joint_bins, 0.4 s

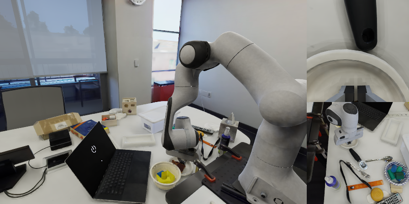R joints 1 57 3 -134 37 185 79, 371 -23 14, -11 -2 -99, -92 -38 11, 4. Camera -84 572 651, 74 -58 -34, -61 -79 3

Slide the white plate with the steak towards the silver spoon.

134 133 123 143 128 129 130 19
